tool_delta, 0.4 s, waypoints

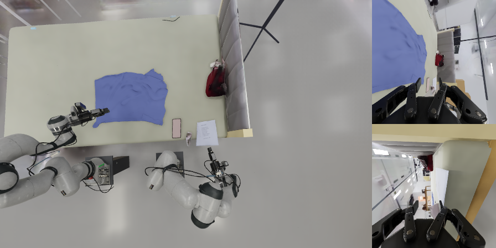R 179 1255 -81, -31 10 95, -2 99 -11, 64. L -581 1082 205, 89 30 35, 31 -95 2, 55. Camera 1315, -1 100 10, 100 1 0

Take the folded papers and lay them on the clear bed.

R517549502503501495500 L500500500500500500499
